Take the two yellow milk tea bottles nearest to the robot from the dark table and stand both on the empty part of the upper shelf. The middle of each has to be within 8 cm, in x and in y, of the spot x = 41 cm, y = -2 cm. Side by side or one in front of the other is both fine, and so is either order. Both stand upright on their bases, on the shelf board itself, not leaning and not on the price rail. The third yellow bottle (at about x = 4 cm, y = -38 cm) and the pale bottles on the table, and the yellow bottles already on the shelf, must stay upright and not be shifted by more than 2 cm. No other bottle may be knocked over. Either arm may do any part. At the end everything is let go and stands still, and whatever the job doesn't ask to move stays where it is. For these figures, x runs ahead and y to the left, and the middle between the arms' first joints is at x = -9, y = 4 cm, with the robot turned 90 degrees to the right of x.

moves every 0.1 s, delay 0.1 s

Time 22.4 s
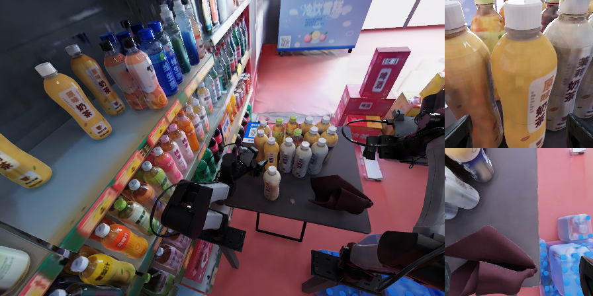C547 R605625339511588546597501474098 L517663378575518563564499423070

hold
hold
hold
L508509506501500499495
L515519512501501499495
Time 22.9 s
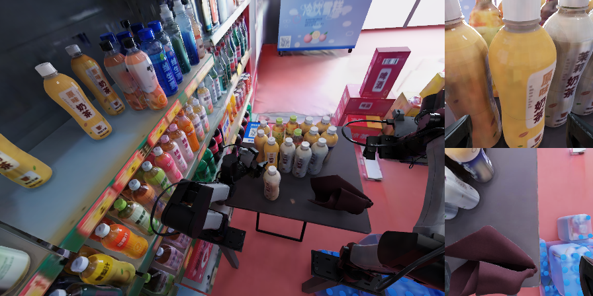C547 R605625339511588546597501474098 L517664378575518563564499423069

L520523515
L520516517503499498500
L519493519509499495500
L519486521511499494500
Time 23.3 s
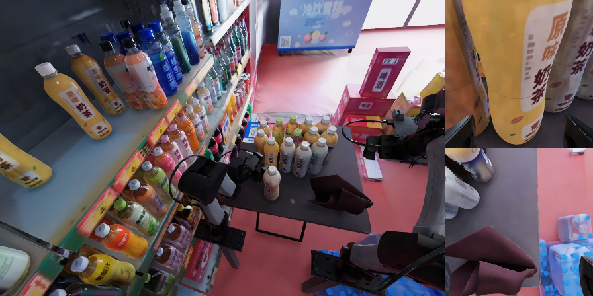C547 R605625339511588546597501474098 L523678380576525561563496423065

L517485520509498495500
L515489517507499496500
L513491514505499497500
L511493513504499498500
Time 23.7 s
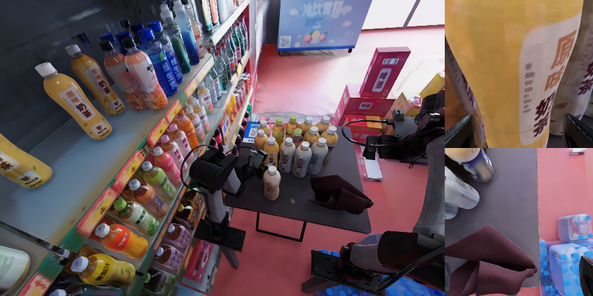C547 R605625339511588546597501474098 L527677384576519562563498423065

L509495510503499498500
L508495509
L506496508
L506496507
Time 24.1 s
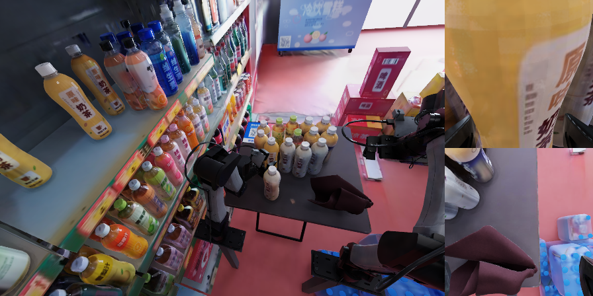C547 R605625339511588546597501474098 L530676386576517563564499423065

L505496506501500499475
L504497506501500499475
L504497505501500500481
L504497505501500500481
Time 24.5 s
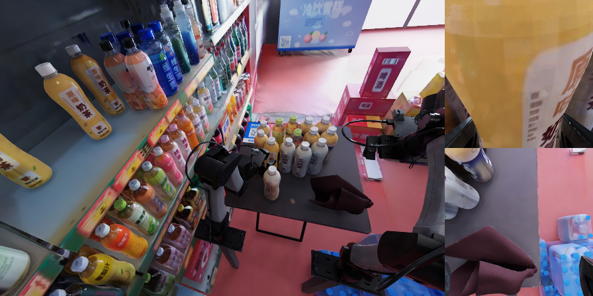C547 R605625339511588546597501474098 L530676386575517563565499424060

L504497505501500500481
L502487502
L499477499
L492460492
L487444488
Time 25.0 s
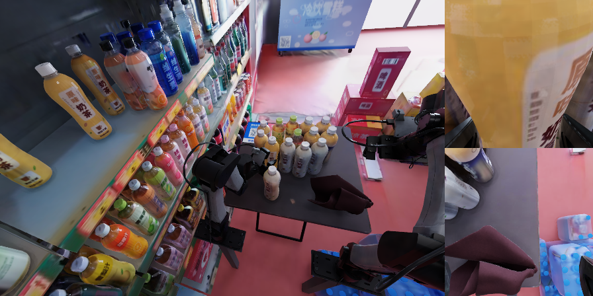C547 R605625339511588546597501474098 L530676386575521563565498424060

L489446491506501496490
L494457495508501495490
L498476500506501496490
L500482501505501497490
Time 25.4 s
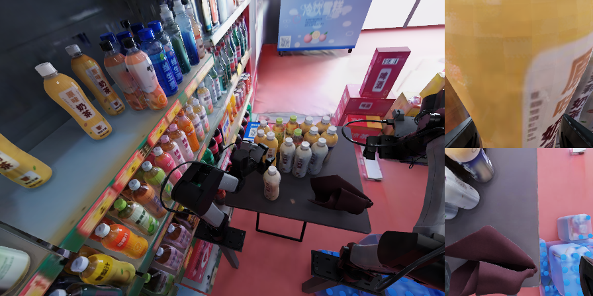C547 R605625339511588546597501474098 L527667383575523563565497424060

L501474502509501495490
L502468504512501493490
L502466504512501493490
L502466504512501493490
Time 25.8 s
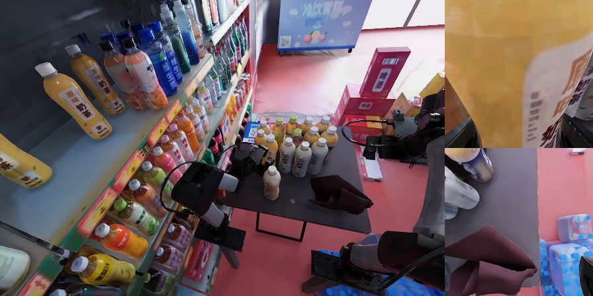C547 R605625339511588546597501474098 L527670382574528561565495424060

L502468504512501493490
L503473504510501494490
L502481503508500496490
L501488502505500498490
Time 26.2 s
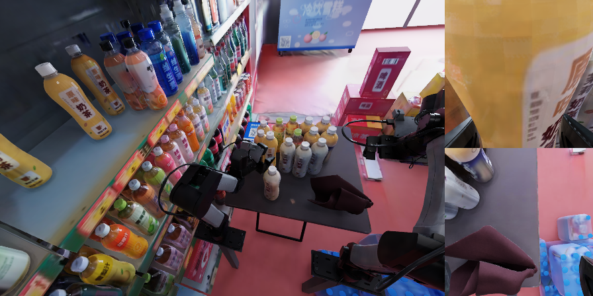C547 R605625339511588546597501474098 L527665383576520562564497423060

L501492502503500499490
L501496501
L500498501
hold
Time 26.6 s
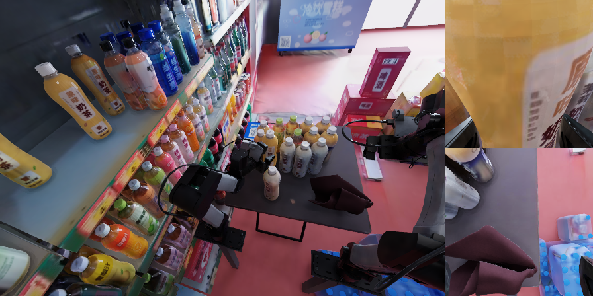C547 R605625339511588546597501474098 L527662383576517563564499423060

hold
L491479492499499501490
L481459482498498501490
L471443476498496502490
L468442475496495503490
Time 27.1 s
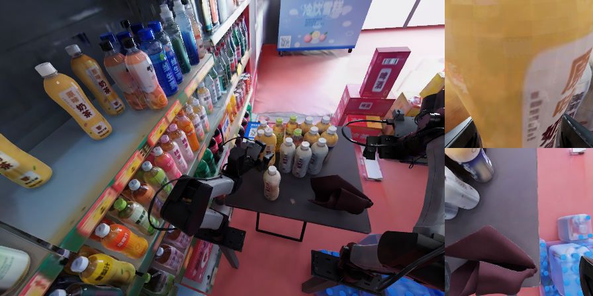C547 R605625339511588546597501474098 L524652380575513564565501424060

L467461477490494506490
L467482480483493509490
L465493483480491509490
L464491485480489508490
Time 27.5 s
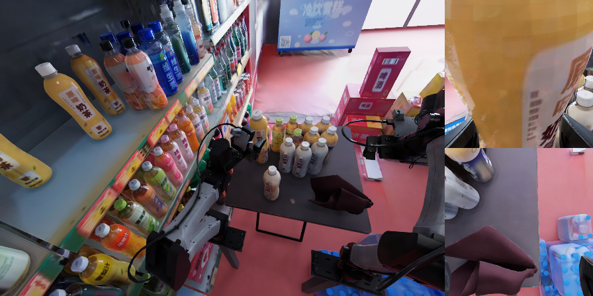C547 R605625339511588546597501474098 L513622372571502570570506429060

L464482488482487506490
L464474490485487504490
L463468494487485503490
L462468497487484502490
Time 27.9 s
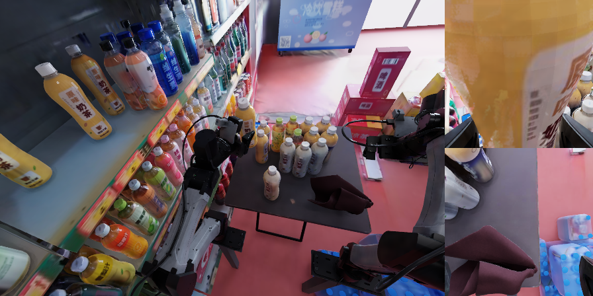C547 R605625339511588546597501474098 L503608368564506577577504436060

L464468499487484502490
L465467502487484501490
L467470505486484500490
L468473507485484499490
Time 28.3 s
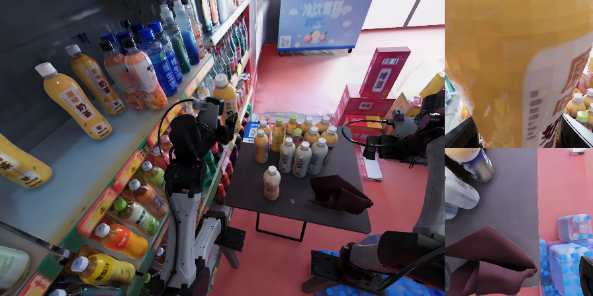C547 R605625339511588546597501474098 L488582363546502589589506454060

L467474507486483498490
L465474507486482497490
L461477507486479496490
L458480508486478495490
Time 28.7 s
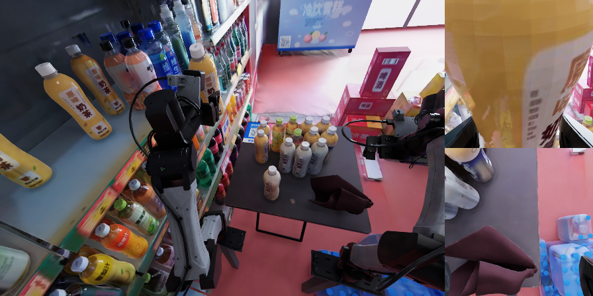C547 R605625339511588546597501474098 L477562361527499596596506473060

L458492509486478494490
L457503512485478493490
L457514513484478492490
L453518514484477491490
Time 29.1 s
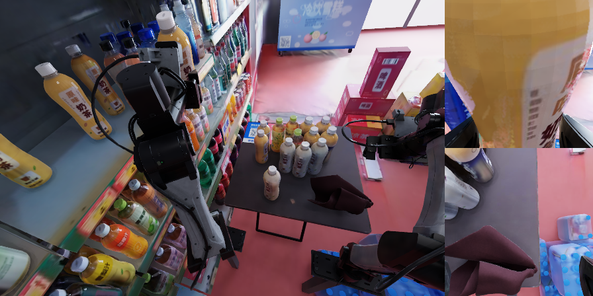C547 R605625339511588546597501474098 L465546357503496600600507497060

L448523513485474490490
L444526511486472489490
L443529508487472489490
L441528504488471489490
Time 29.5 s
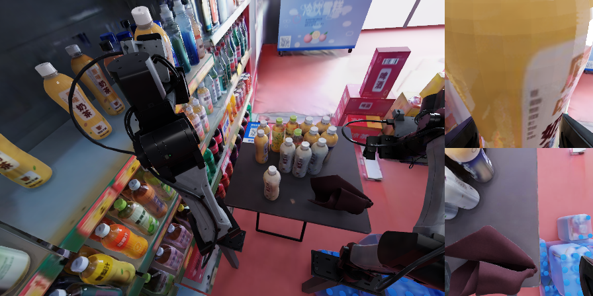C547 R605625339511588546597501474098 L454544355479498598598505521060

L440526500490471490490
L441523497492472490490
L442523495492472490490
L442523494493473490490
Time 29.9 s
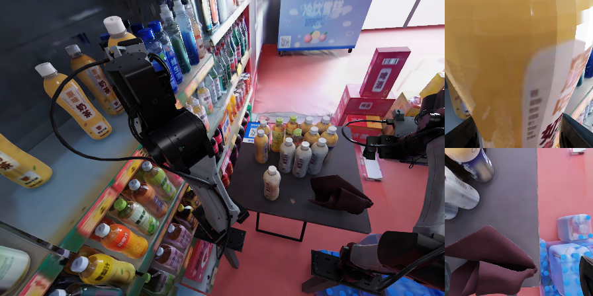C547 R605625339511588546597501474098 L441545350451500587587504549060

L441524492493474489490
L440526490494474489490
L450525496494481489490
L456529501494485489490
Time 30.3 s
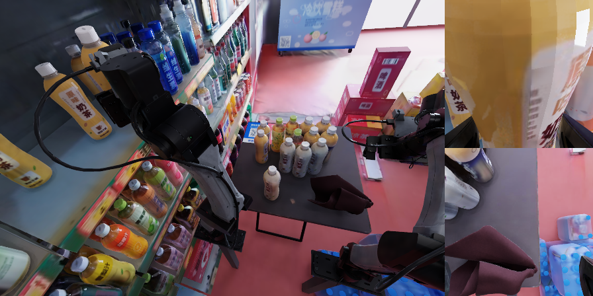C547 R605625339511588546597501474098 L429546343430502571571503570060

L461527502495487490490
L460529501495487490490
L465523500497488492490
L471518501498490494490
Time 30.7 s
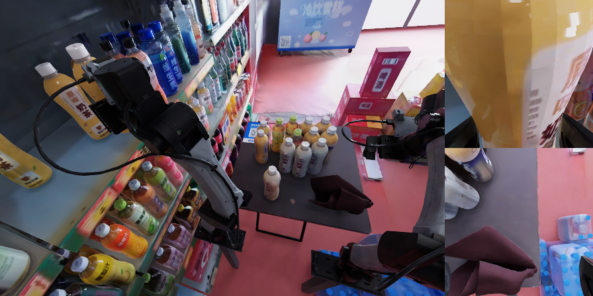C547 R605625339511588546597501474098 L421552343423511563563502577060

L476516503499492494490
L479515504499493495490
L480517505498495495490
L481519506498496494490
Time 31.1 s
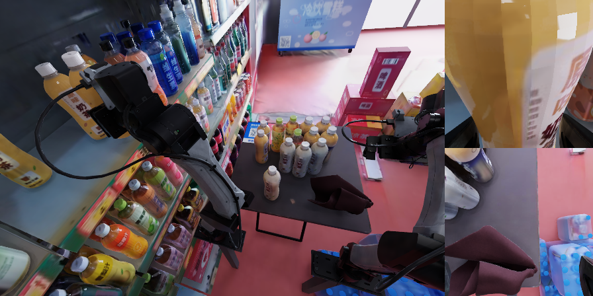C547 R605625339511588546597501474098 L419555341419512558558501581060

L482519507498497494490
L483518507498497495490
L483518507499497495490
L483515507499497496521
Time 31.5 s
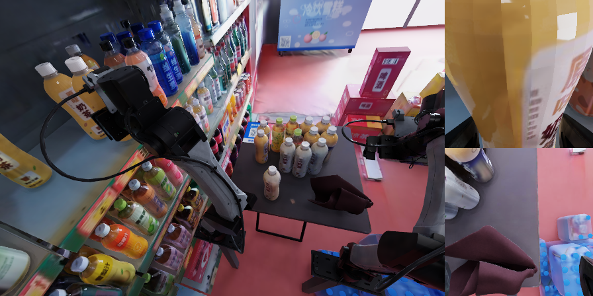C547 R605625339511588546597501474098 L418557341419514557558501581060

L483512507499497496521
L483511507499497495517
L481532509494498488500
L478544512490498483500
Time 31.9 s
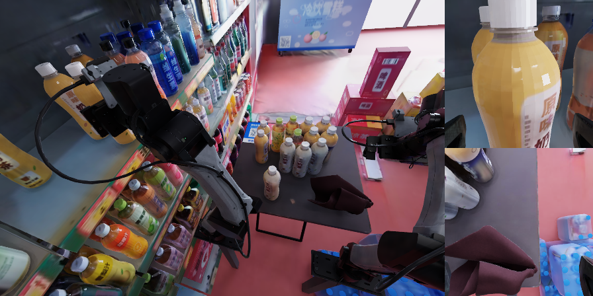C547 R605625339511588546597501474098 L421548339418497557557502582080

L475553514488498480500
L477552513488498480500
L483548509489499482500
L493538504491499486500
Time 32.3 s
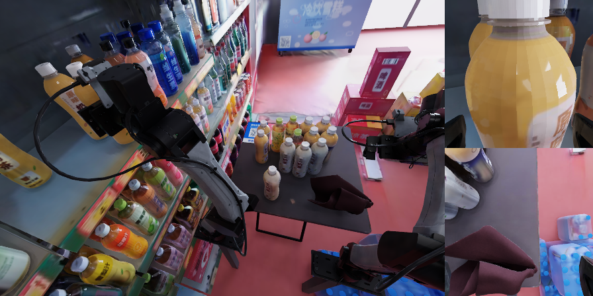C547 R605625339511588546597501474098 L415552342417503556556501583080

L503526498494500490500
L506518496496500493500
L506512495497500495500
L506507497498500497500
